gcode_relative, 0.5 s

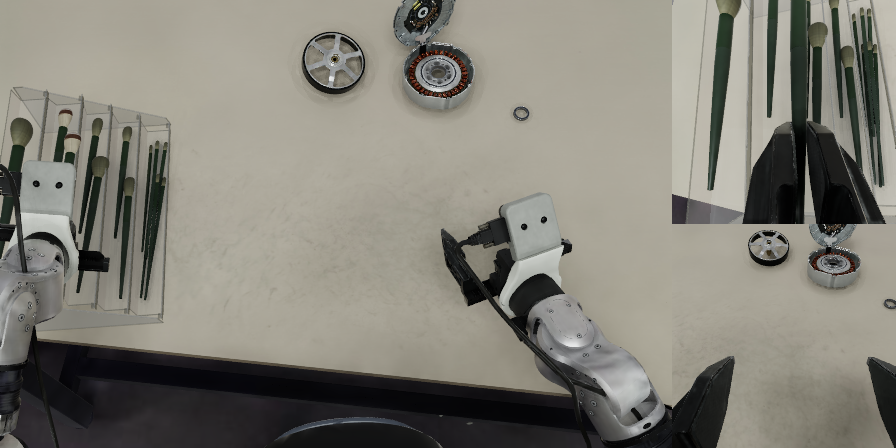R 342 -159 124, 90 27 -33, 28 -96 -2, 82. L 373 289 133, 70 14 -70, -4 -97 -24, 7. Camera 0 4 849, 44 -1 -90, -7 -100 -2

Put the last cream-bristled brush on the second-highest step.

T1 G91 G1 X0.1 Y-0.9 Z-0.2 A-0.2 B-0.1 C0.1 S82.2
T2 G91 G1 X0.5 Y0.1 Z0.8 A0.4 B-0.1 C0.3 S0.0
